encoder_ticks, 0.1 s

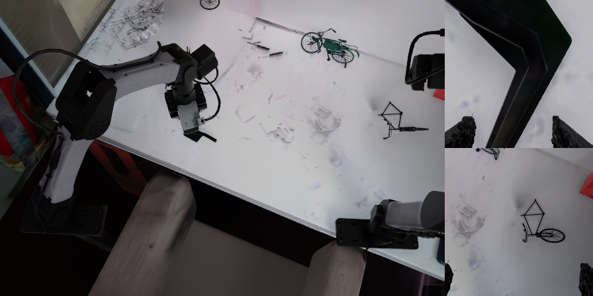R joints -13 77 98 -84 -6 -13, 275 -441 312, 47 1 -88, 3 -100 0, 94. L joints -42 132 103 -61 0 116, 326 106 13, 0 0 -100, -36 93 0, 58. Camera -191 -27 973, 39 3 -92, 5 -100 -1
1899,2920,3158,1097,1975,1897,94,1566,3552,3217,1358,2047,3369,58

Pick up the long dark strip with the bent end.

1899,2920,3158,1097,1975,1897,94,1562,3552,3208,1365,2042,3375,34
